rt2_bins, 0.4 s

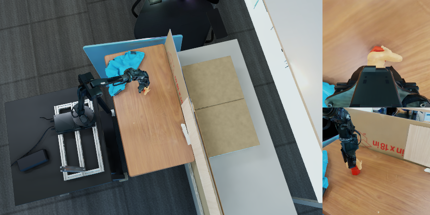R 308 104 58, 1 1 -100, -43 -90 -1, 28. Camera 297 -350 1364, 6 24 -97, 97 -22 0

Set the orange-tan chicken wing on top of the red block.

0 130 128 124 128 128 128 255
